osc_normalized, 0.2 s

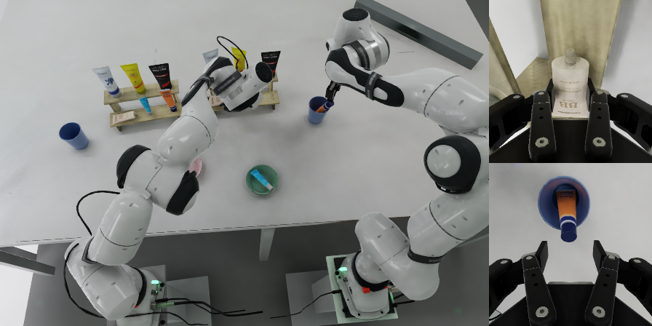R 593 -361 172, -2 -3 -100, 81 -58 0, 58. L 676 57 73, 35 44 -83, -91 -4 -41, 36. Camera -150 1 1143, 45 -1 -89, -7 -100 -2

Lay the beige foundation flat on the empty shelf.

[0.000, 0.001, -0.082, 0.001, 0.009, 0.040, -0.33, -0.001, -0.001, 0.008, 0.000, 0.000, 0.000, -0.22]
